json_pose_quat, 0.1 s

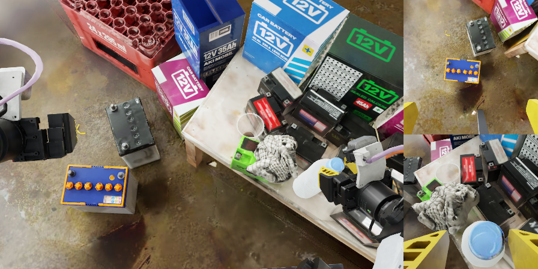R 224 -281 246, 72 26 -64, 31 -95 -3, 51. L 275 261 388, 45 2 -89, 3 -100 -1, 94. Camera 69 0 892, 35 -2 -94, -6 -100 0
{"right": {"position": [0.224, -0.281, 0.246], "rotation": [0.080, -0.895, -0.138, -0.417], "gripper": 0.051}, "left": {"position": [0.275, 0.261, 0.388], "rotation": [0.006, -0.973, -0.013, -0.230], "gripper": 0.094}}

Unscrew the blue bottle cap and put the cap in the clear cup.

{"right": {"position": [0.229, -0.286, 0.238], "rotation": [0.070, -0.899, -0.132, -0.411], "gripper": 0.050}}
